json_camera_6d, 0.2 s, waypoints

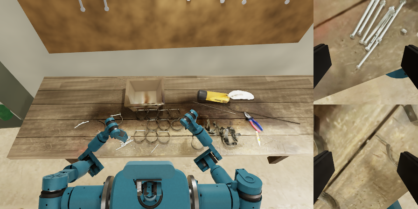R 248 202 1338, 9 49 87, 66 62 -42, 66. L -264 250 1296, 3 51 86, 91 35 -24, 71. Camera 1303, 1 -57 -82
{"right": {"position": [0.248, 0.202, 1.338], "rotation": [0.749, -0.607, 0.264, 0.656, 0.625, -0.425], "gripper": 0.066}, "left": {"position": [-0.264, 0.250, 1.296], "rotation": [0.418, -0.786, 0.455, 0.908, 0.347, -0.235], "gripper": 0.071}}

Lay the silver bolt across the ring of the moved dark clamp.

{"right": {"position": [0.191, 0.221, 1.329], "rotation": [0.716, -0.634, 0.292, 0.694, 0.597, -0.403], "gripper": 0.055}, "left": {"position": [-0.264, 0.250, 1.296], "rotation": [0.418, -0.786, 0.455, 0.908, 0.347, -0.235], "gripper": 0.072}}
